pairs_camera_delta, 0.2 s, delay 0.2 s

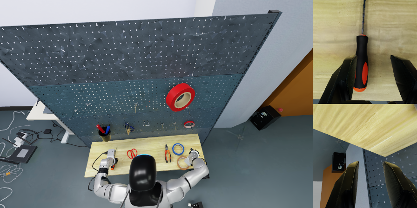R 307 384 1092, 33 14 93, -72 -60 35, 30. L -337 453 1110, -2 29 96, 100 -7 4, 43. Camera 1198, -1 -63 -77

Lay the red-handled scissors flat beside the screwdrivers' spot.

R: position x=+0 y=+0 z=+0 grip=+1 | L: position x=+66 y=-26 z=+10 rotation rx=-1.1 ry=-4.6 rz=-10.0 grip=+1
